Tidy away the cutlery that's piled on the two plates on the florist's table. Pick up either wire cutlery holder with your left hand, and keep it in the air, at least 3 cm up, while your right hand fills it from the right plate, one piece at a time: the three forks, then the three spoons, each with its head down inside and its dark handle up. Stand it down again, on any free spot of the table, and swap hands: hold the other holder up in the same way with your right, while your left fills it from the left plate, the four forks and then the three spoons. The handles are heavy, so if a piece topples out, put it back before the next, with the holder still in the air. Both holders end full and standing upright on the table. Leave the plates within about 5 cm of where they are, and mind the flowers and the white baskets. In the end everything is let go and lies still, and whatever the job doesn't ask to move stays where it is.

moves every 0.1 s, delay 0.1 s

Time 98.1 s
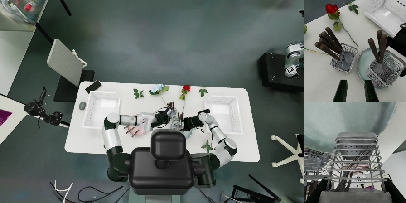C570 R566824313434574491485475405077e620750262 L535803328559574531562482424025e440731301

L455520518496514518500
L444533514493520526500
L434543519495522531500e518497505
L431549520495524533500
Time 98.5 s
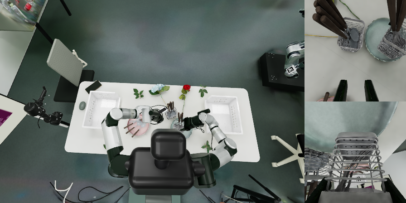C570 R566824313434574491485475405077e620750262 L519812331543589514548490413025e445720305

L434553514494522531500e520534497
L442552509494520527500e523539495
L466535504496510516500
L485519502499504508500
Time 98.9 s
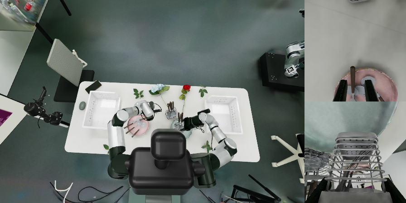C570 R566824313434574491485475405077e620750262 L496830337508600501523499403025e452728304

L494508500500502504500
L497503499
Le497505498
Le496505498
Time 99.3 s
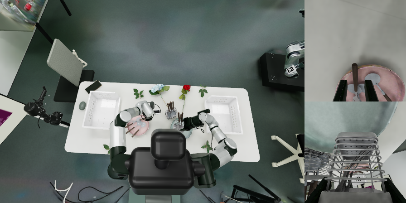C570 R566824313434574491485475405077e620750262 L494833337503600501520500402025e455731304

hold
hold
hold
hold
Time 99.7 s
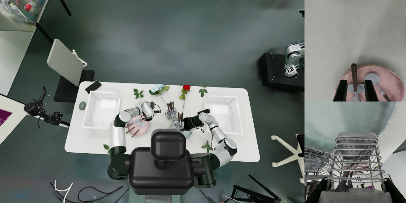C570 R566824313434574491485475405077e620750262 L494834337503600500521500402025e454732303

hold
hold
hold
L499505500
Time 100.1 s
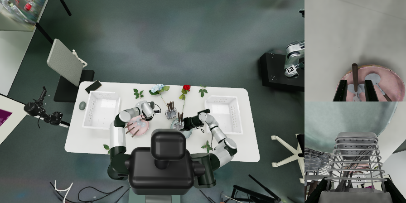C570 R566824313434574491485475405077e620750262 L494833337503600501521500402025e454733303

L498509500
L499519499500499499500
L499526499
L498527498499498500500
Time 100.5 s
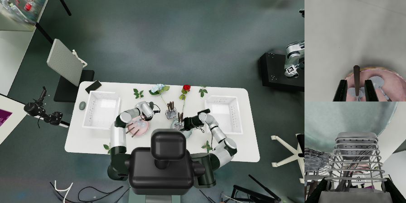C570 R566824313434574491485475405077e620750262 L492839338503600501521501402025e456736302

L500525499
L501517499
L502509498
L502503500500500499475
